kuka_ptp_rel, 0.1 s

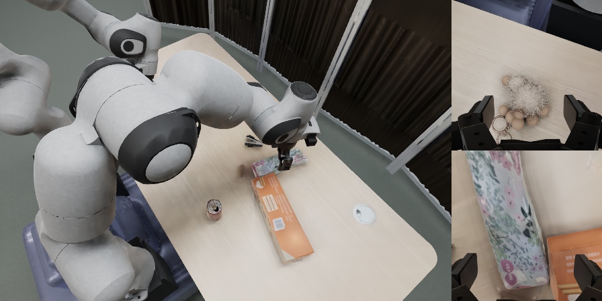R joints 10 23 -8 -118 6 140 -20, 587 -220 104, -2 1 -100, -44 -90 0, 85. L joints -27 -10 28 -157 -7 122 117, 274 218 126, -44 -19 -88, -40 92 0, 62. Camera 168 -505 923, 30 43 -86, 83 -56 1

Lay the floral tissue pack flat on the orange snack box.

R: PTP_REL {A1 -0.33, A2 1.13, A3 0.43, A4 1.39, A5 -0.40, A6 0.18, A7 -2.05}
R: GRIP(84.9)
L: PTP_REL {A1 0.00, A2 -0.10, A3 0.00, A4 -0.05, A5 0.05, A6 0.00, A7 -0.06}
L: GRIP(62.1)
